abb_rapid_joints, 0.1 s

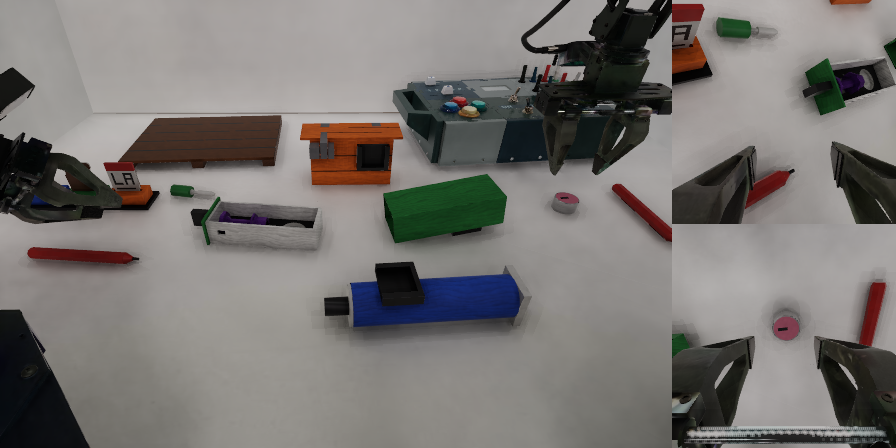R joints 0 18 28 -2 42 2, 363 -293 68, 1 0 -100, -2 -100 0, 52. L joints 38 23 53 -71 54 118, 272 307 69, 39 -66 -64, -39 -75 54, 49. Camera -111 29 324, 80 1 -60, 0 -100 -1
T_ROB_R: MoveAbsJ [-0.2,18.0,27.8,-1.9,42.5,2.4], vmax, fine, tool0;
T_ROB_R: g_MoveTo 51.7;
T_ROB_L: MoveAbsJ [38.4,23.2,52.9,-71.5,54.3,118.0], vmax, fine, tool0;
T_ROB_L: g_MoveTo 48.8;

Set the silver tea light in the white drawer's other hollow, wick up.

T_ROB_R: MoveAbsJ [-0.4,18.6,28.2,-2.0,42.5,2.5], vmax, fine, tool0;
T_ROB_R: g_MoveTo 52.3;
T_ROB_L: g_MoveTo 49.6;
